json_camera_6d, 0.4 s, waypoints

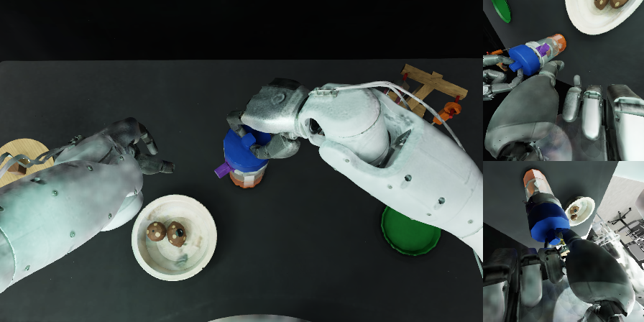R 13 -32 750, -24 34 91, 53 83 -17, 16, tips -48 -80 196, -47 -106 197, -26 -72 102, -8 -80 92, 10 -87 83. L -144 -3 768, 38 32 87, -64 -59 50, 36, tips -47 75 194, -45 119 194, -23 77 100, -6 82 91, 13 89 80. Camera 951, 0 -24 -97
{"right": {"position": [0.013, -0.032, 0.750], "rotation": [0.813, -0.439, 0.383, 0.530, 0.830, -0.174], "gripper": 0.016, "thumb": [-0.048, -0.080, 0.196], "index": [-0.047, -0.106, 0.197], "middle": [-0.026, -0.072, 0.102], "ring": [-0.008, -0.080, 0.092], "little": [0.010, -0.087, 0.083]}, "left": {"position": [-0.144, -0.003, 0.768], "rotation": [-0.670, 0.742, 0.015, -0.639, -0.587, 0.497], "gripper": 0.036, "thumb": [-0.047, 0.075, 0.194], "index": [-0.045, 0.119, 0.194], "middle": [-0.023, 0.077, 0.100], "ring": [-0.006, 0.082, 0.091], "little": [0.013, 0.089, 0.080]}}

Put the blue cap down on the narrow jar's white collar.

{"right": {"position": [0.014, -0.031, 0.755], "rotation": [0.813, -0.440, 0.382, 0.531, 0.829, -0.174], "gripper": 0.000, "thumb": [-0.048, -0.080, 0.196], "index": [-0.047, -0.106, 0.197], "middle": [-0.026, -0.072, 0.102], "ring": [-0.008, -0.080, 0.092], "little": [0.010, -0.087, 0.083]}, "left": {"position": [-0.144, -0.003, 0.768], "rotation": [-0.670, 0.742, 0.015, -0.638, -0.587, 0.498], "gripper": 0.039, "thumb": [-0.047, 0.075, 0.194], "index": [-0.045, 0.119, 0.194], "middle": [-0.023, 0.077, 0.100], "ring": [-0.006, 0.082, 0.091], "little": [0.013, 0.089, 0.080]}}
